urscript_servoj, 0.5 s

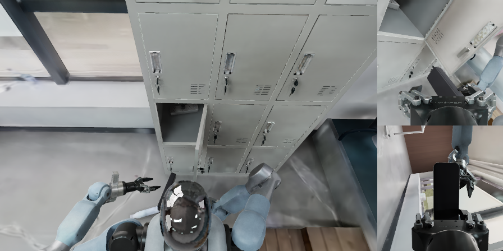R joints 8 61 -115 103 -18 -18 71, 276 108 570, 32 93 18, 11 -22 97, 60. L joints 107 -26 -56 -120 -72 32 41, 310 170 617, 32 -86 -41, -62 -51 59, 104. Camera -101 -7 1778, 56 1 -83, 2 -100 0
servoj([0.1455, 1.0691, -2.0110, 1.7916, -0.3157, -0.3076, 1.2391]) # right
rq_move(107) # right
servoj([1.8668, -0.4481, -0.9857, -2.0983, -1.2644, 0.5504, 0.7128]) # left
rq_move(0) # left

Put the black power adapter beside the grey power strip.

rq_move(208) # right
servoj([2.0846, 0.0699, -0.8270, -1.8759, -1.6962, 0.5307, 0.9799]) # left
